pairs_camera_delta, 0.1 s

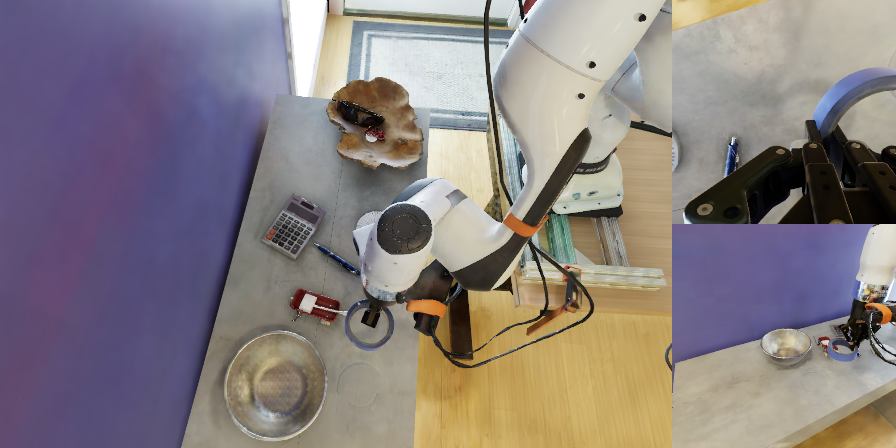R 81 159 846, -1 45 89, -41 81 -41, 12. Camera 937, 0 -46 -89

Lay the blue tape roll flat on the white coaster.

position x=+4 y=-1 z=-4 rotation rx=-0.5 ry=+0.7 rz=-0.8 grip=-12
